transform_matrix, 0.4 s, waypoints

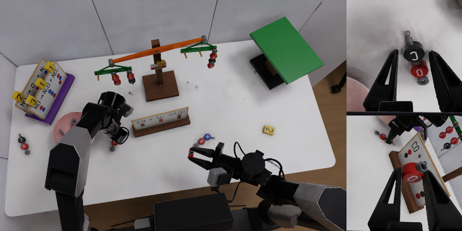R 208 -63 183, 49 85 -21, 75 -29 60, 23. L 347 193 18, 1 0 -100, -68 -73 -1, 40. Camera 84 16 944, 32 -5 -95, -15 -99 0
right matrix: -0.449 0.748 0.489 0.208 0.446 -0.287 0.848 -0.063 0.774 0.599 -0.205 0.183; gripper: 0.023
left matrix: 0.730 -0.683 0.014 0.347 -0.683 -0.730 0.002 0.193 0.009 -0.011 -1.000 0.018; gripper: 0.040

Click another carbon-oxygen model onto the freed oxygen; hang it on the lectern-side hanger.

right matrix: -0.446 0.751 0.487 0.209 0.448 -0.283 0.848 -0.062 0.775 0.596 -0.211 0.184; gripper: 0.000
left matrix: 0.732 -0.681 0.001 0.347 -0.681 -0.732 0.006 0.193 -0.003 -0.004 -1.000 0.016; gripper: 0.000
